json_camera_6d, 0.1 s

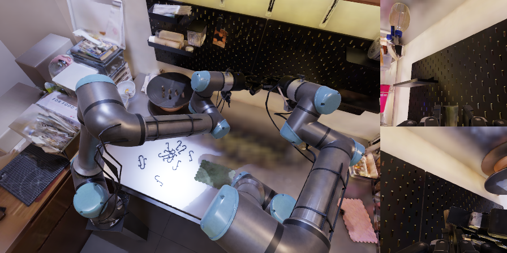R 320 -202 878, -27 -42 87, -95 26 -17, 10. L 310 -193 905, 91 -8 41, -31 -79 53, 31. Camera 1038, 0 -56 -83
{"right": {"position": [0.320, -0.202, 0.878], "rotation": [0.149, 0.870, 0.470, -0.951, 0.257, -0.175], "gripper": 0.010}, "left": {"position": [0.310, -0.193, 0.905], "rotation": [-0.281, 0.606, 0.744, -0.308, -0.791, 0.529], "gripper": 0.031}}

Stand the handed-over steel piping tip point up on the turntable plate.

{"right": {"position": [0.320, -0.202, 0.878], "rotation": [0.149, 0.871, 0.469, -0.951, 0.257, -0.174], "gripper": 0.000}, "left": {"position": [0.315, -0.192, 0.906], "rotation": [-0.281, 0.607, 0.743, -0.304, -0.791, 0.530], "gripper": 0.030}}
